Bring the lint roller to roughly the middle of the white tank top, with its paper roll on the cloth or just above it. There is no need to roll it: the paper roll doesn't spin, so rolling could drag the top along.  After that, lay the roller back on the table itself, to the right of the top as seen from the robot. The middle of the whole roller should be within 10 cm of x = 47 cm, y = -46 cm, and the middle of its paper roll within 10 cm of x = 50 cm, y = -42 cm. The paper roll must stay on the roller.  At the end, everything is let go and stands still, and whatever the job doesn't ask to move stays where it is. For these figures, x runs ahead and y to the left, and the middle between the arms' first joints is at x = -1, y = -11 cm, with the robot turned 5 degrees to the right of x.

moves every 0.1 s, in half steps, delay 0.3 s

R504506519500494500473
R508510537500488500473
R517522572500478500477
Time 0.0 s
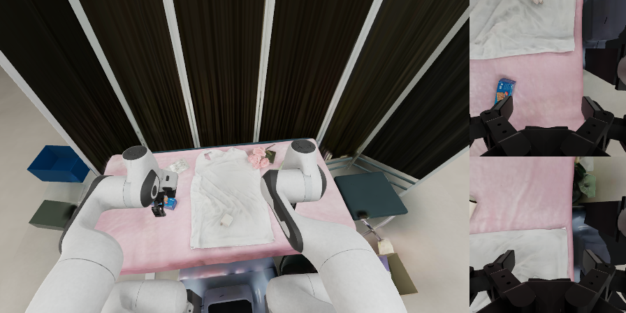C552 R547710352500600498502498400085e551625235 L424710350500600498502498400085e426625233

R526532601498468500486
R534546626496462500495
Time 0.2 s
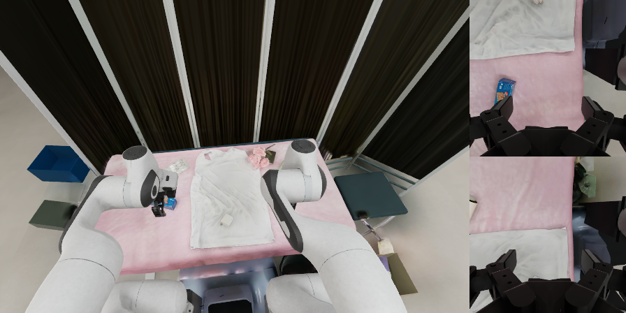C552 R547709353500600499502499400077e551625235 L424710350500600498502498400085e426625233

R536556640494458499500
R538562648494454497500
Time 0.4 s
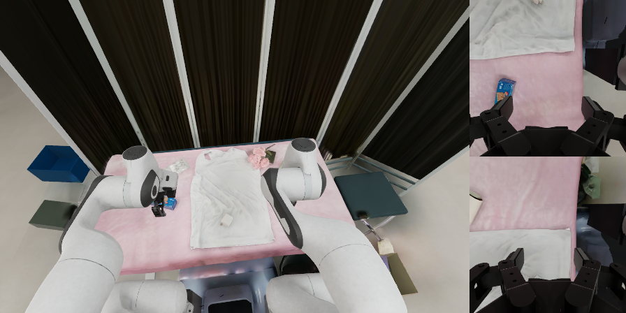C552 R548710356499600500507501400061e551624238 L424710350500600498502498400085e426625233

R535566652494454497500
R535566652496452498500
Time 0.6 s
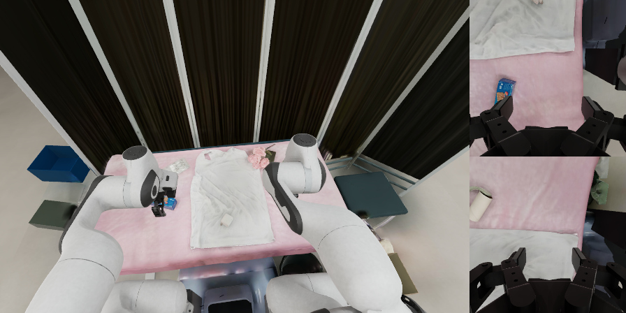C552 R550712364499600501516501401058e552621246 L424710350500600498502498400085e426625233

R535568652496452498500
R535570650496452498500
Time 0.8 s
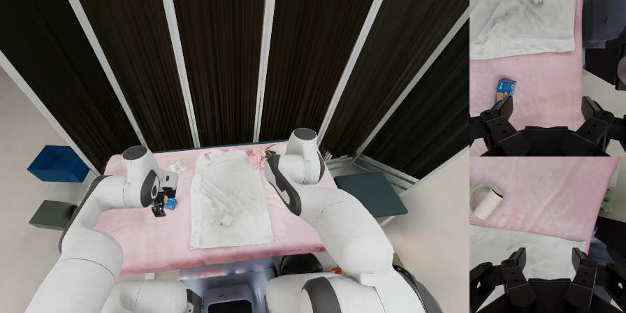C552 R553715374499600501526501403058e552618258 L424710350500600498502498400085e426625233

R533572650496454498500
R529574650498454500500
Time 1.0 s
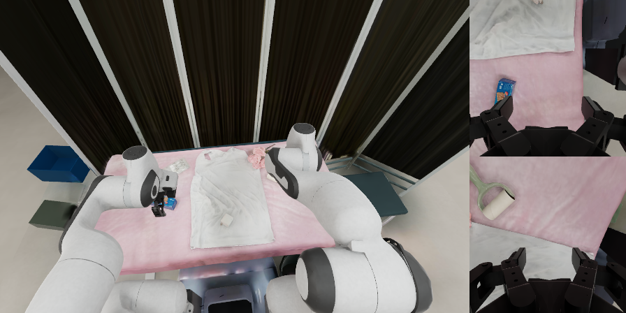C552 R555719384499600501537501407058e552618270 L424710350500600498502498400085e426625233

R527576649498454500500
R528580647498454502500
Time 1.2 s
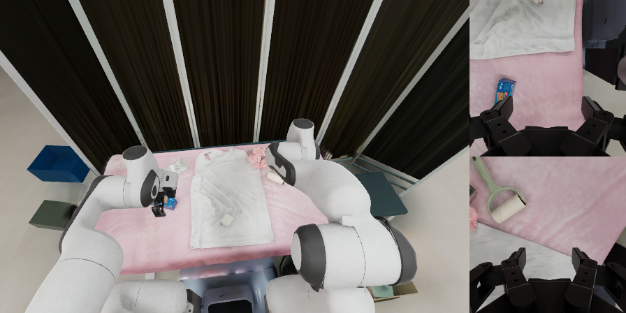C552 R558724393500600500547500412058e552618281 L424710350500600498502498400085e426625233

R530582648498454502500
R534586646498456502500
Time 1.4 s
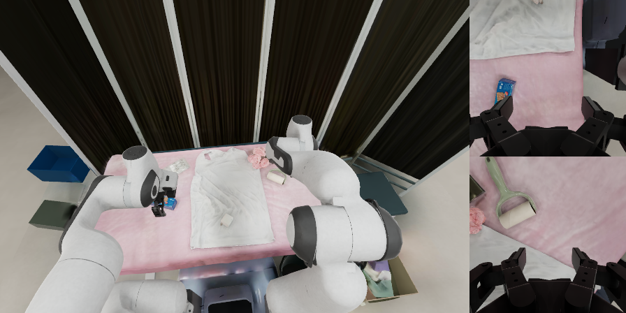C552 R560728403501600500557500418058e552621291 L424710350500600498502498400085e426625233

R536590646500456502500
R532596642500456502500
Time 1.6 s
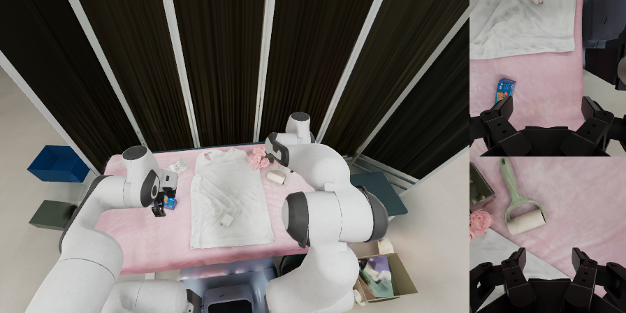C552 R562733412501600500566499424058e551624301 L424710350500600498502498400085e426625233

R528600641500456502500
R524596627500468504500
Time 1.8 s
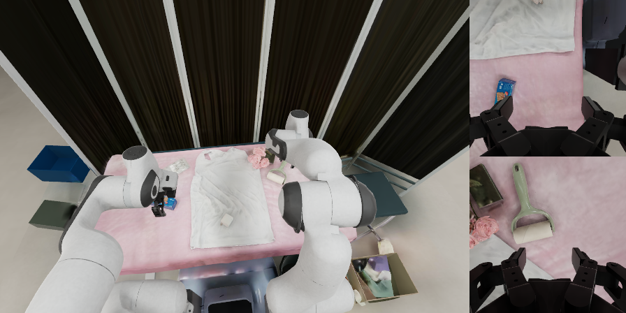C552 R564738421501600500573499432058e551629311 L424710350500600498502498400085e426625233

R519592614500480504500
R513578590500488504500
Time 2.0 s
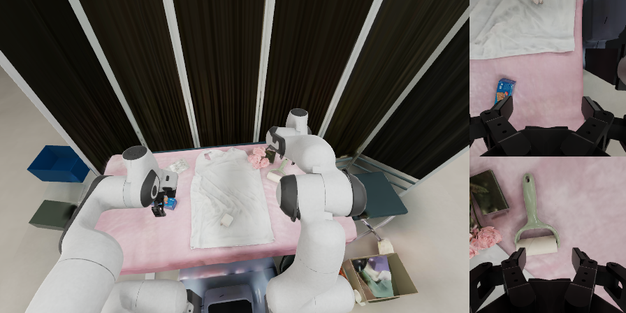C552 R567743429502600500580498440058e552635320 L424710350500600498502498400085e426625233

R509564569498494504500
R502542544497496506500
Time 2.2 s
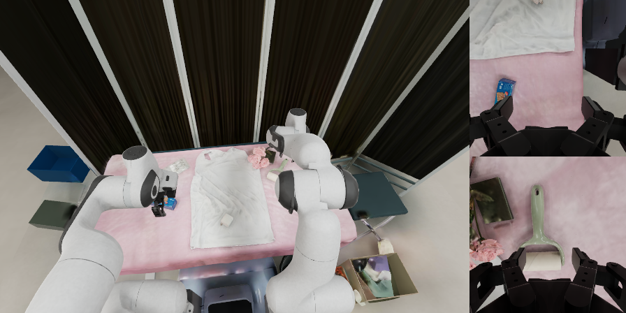C552 R569750438502600500584498446058e553641327 L424710350500600498502498400085e426625233

R499524528497496506500
R496512516497496506500
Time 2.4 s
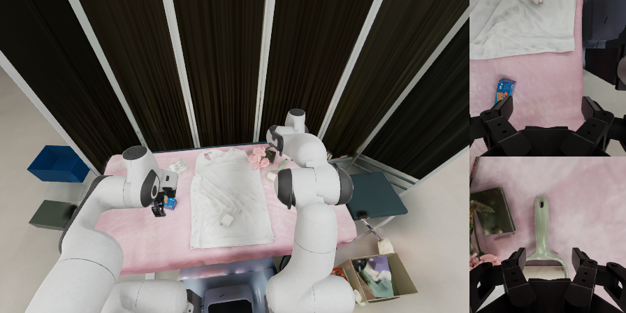C552 R570755443502600501586498448058e554647333 L424710350500600498502498400085e426625233

R495506508497496506500
R496506504495498506500
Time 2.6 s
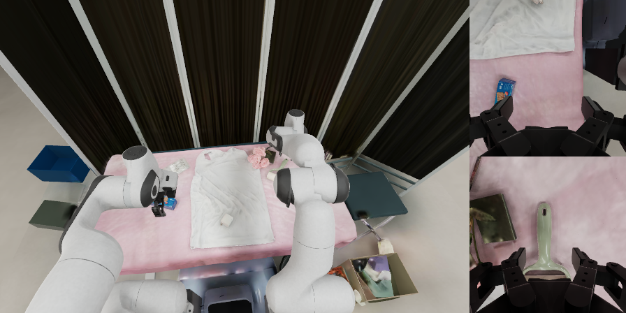C552 R571758447503600501586498449058e554651335 L424710350500600498502498400085e426625233

R496508502495498506500
R498508502
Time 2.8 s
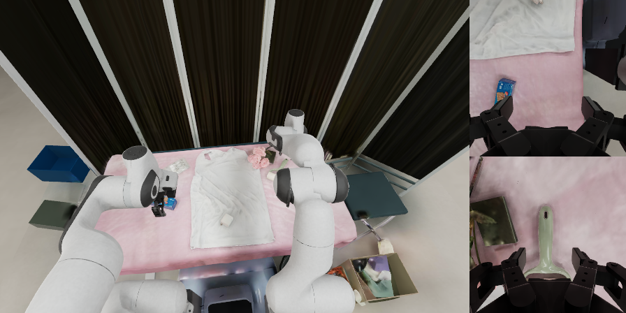C552 R571758448503600501586499449058e554652336 L424710350500600498502498400085e426625233

R500508502
R500506502
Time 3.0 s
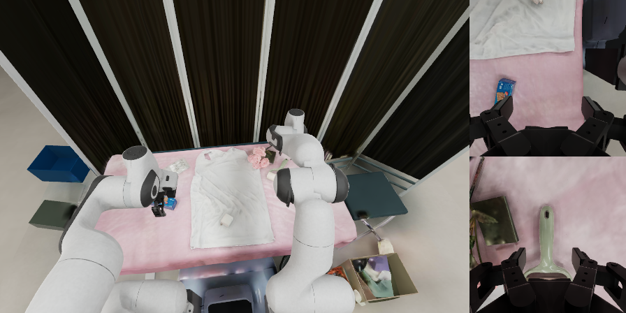C552 R571758448502600501586499449058e555652336 L424710350500600498502498400085e426625233

hold
hold
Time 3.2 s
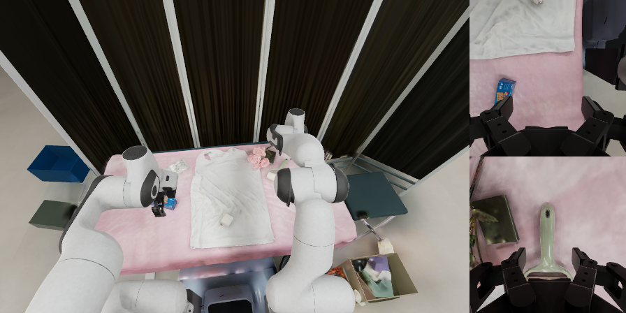C552 R571759448500600500586500449058e555653337 L424710350500600498502498400085e426625233

hold
hold
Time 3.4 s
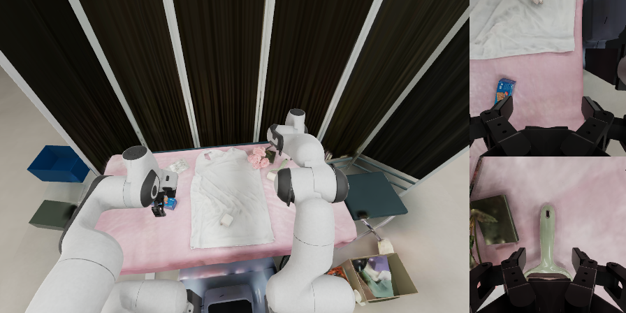C552 R571759448500600499586500450058e555654337 L424710350500600498502498400085e426625233

hold
hold
